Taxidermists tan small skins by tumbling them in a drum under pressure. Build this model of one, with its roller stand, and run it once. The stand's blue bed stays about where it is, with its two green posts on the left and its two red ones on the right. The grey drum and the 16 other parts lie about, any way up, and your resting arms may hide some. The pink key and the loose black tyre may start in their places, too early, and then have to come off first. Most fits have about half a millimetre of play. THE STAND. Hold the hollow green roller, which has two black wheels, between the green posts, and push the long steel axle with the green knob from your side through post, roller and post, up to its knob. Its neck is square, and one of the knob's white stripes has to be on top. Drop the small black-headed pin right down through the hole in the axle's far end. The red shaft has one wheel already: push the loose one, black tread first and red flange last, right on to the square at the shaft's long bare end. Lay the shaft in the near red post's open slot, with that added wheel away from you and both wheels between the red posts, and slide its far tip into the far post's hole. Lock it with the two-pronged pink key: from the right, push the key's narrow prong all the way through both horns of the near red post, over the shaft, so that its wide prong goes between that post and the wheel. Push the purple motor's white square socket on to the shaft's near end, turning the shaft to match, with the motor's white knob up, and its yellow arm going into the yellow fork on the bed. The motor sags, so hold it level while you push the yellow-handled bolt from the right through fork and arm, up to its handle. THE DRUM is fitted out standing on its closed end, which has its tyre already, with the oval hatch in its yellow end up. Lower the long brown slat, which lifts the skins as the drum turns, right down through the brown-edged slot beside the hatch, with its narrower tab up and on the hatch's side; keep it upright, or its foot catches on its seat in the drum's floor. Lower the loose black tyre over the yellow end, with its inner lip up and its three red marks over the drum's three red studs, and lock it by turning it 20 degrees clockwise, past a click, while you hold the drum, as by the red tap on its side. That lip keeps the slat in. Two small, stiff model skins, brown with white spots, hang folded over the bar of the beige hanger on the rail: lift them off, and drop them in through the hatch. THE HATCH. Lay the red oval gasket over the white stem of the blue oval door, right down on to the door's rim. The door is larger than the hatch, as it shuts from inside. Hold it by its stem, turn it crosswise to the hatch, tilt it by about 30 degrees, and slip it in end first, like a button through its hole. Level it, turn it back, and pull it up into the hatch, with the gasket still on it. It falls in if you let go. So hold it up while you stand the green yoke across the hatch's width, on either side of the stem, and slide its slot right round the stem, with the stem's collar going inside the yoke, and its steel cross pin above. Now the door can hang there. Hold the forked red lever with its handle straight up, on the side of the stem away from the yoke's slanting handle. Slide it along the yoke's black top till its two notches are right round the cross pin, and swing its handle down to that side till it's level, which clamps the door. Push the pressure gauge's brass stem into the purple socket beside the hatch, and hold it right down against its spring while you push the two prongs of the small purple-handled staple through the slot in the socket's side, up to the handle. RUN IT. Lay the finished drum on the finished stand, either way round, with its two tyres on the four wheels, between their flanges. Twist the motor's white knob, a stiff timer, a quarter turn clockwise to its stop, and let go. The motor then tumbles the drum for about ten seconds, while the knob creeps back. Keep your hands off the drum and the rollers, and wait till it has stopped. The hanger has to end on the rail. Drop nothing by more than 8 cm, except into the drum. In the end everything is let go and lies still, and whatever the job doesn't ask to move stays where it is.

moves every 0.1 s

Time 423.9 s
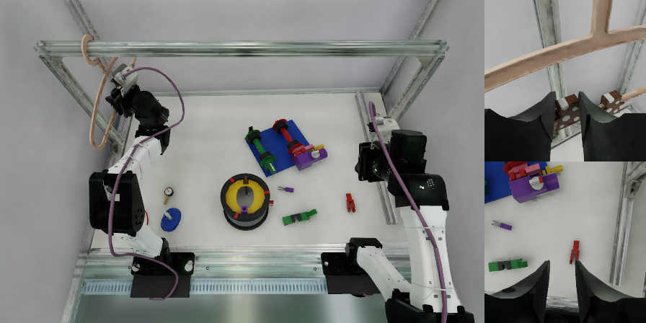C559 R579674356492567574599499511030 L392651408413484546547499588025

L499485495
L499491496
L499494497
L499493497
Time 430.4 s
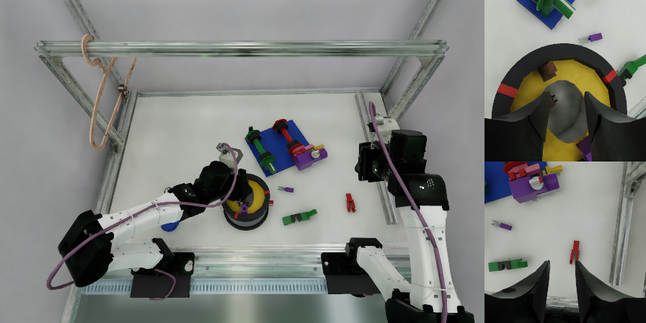C559 R579674356492567574599499511030 L496707356557558558582465455038

L487470506504496504507
L485453517511494502507
L474436530521489501505
L464428538527485502500
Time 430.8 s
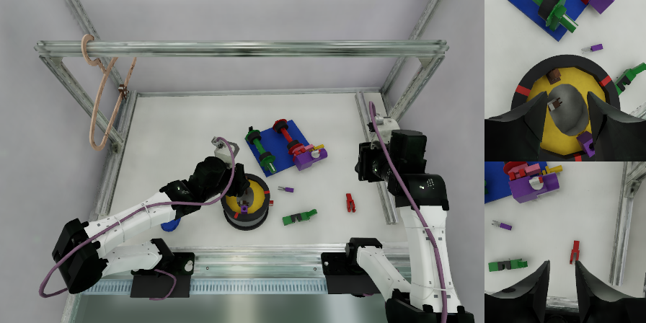C559 R579674356492567574599499511030 L492695359554552567584470455044

L454420550533479502500
L449415557537475503500
L447415561538471504500
L446414562538469504500
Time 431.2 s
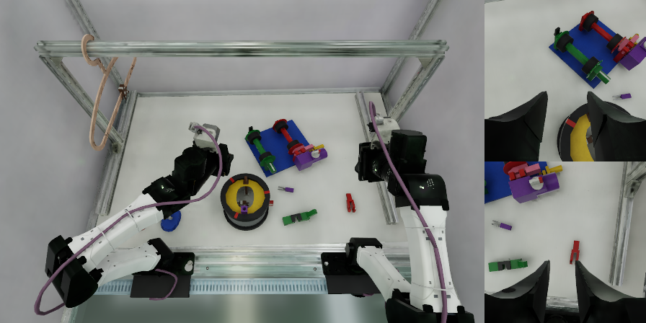C559 R579674356492567574599499511030 L478676374535528589594487468044

L441415559537465504500
L436416555536463504500
L429421547533459504500
L423424539531457503500
